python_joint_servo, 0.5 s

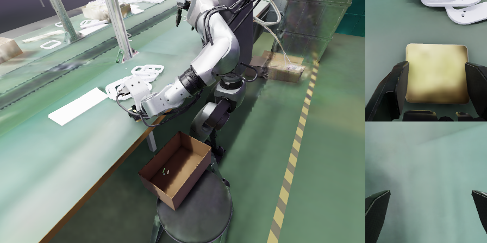R joints -53 -83 35 -28 40 37 61, 227 -121 100, 2 53 -85, 100 -5 -1, 81. L joints 53 49 34 6 -46 -12 -53, 85 358 15, 72 -25 -65, -31 -95 1, 54. Camera -294 632 424, 41 -54 -73, -82 -57 -4
right.servo_j([-0.925, -1.443, 0.612, -0.487, 0.704, 0.646, 1.065])
right.gripper.move(0.081)
left.servo_j([0.920, 0.852, 0.589, 0.112, -0.796, -0.211, -0.925])
left.gripper.move(0.054)

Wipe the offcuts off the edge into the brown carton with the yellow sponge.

right.gripper.move(0.082)
left.servo_j([0.915, 0.859, 0.588, 0.106, -0.794, -0.216, -0.923])
left.gripper.move(0.013)
